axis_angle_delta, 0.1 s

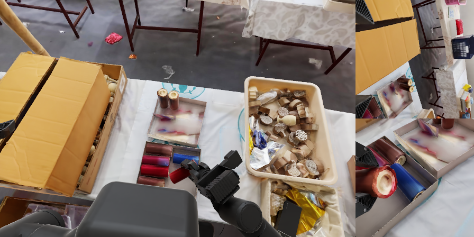R 283 -56 116, 30 43 -85, -57 -64 -52, 43. L 266 435 446, 75 -32 -58, -39 -92 1, 108. Camera 99 -52 923, 44 9 -89, 20 -98 0

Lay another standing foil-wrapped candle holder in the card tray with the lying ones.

right position: -0.3 0.1 -0.3; rotation: 0.12 0.72 -0.68 9.6; gripper: 2.6
